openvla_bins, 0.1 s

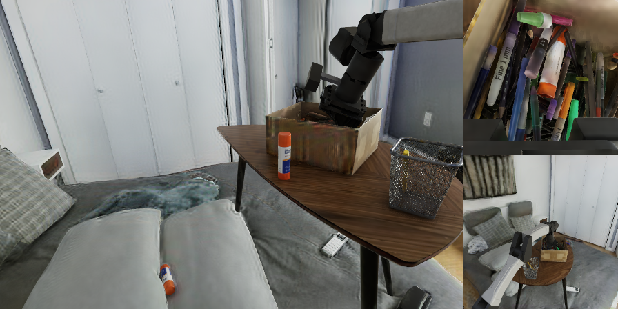R 285 -56 707, -20 69 70, 30 -63 71, 21. Camera 304, -6 -92 -39

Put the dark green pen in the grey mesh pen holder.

128 128 128 128 128 128 66
